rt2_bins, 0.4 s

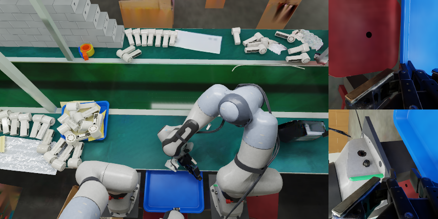R 54 -133 29, -64 -61 -47, 34 33 -88, 28. L -115 -1 -41, 53 12 -84, 85 0 53, 7. Camera -134 43 1208, 46 2 -89, 3 -100 -1

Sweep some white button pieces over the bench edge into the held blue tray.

0 124 137 150 129 128 126 171 128 128 128 128 128 128 255
